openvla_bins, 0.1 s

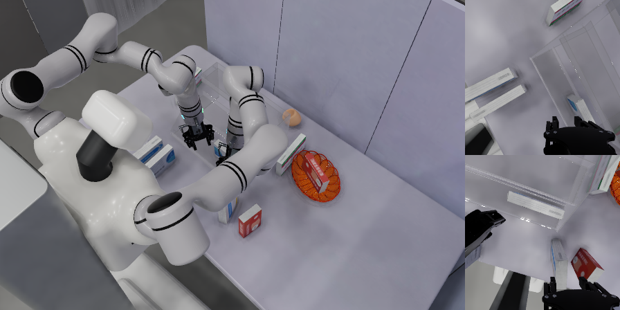R -5 72 1312, -12 76 63, 92 33 -22, 47. L -92 -33 1417, 10 50 86, 94 -32 8, 37. Camera 1315, -1 -53 -85

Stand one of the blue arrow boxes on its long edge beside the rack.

129 128 128 128 128 128 190 118 128 129 127 133 141 149
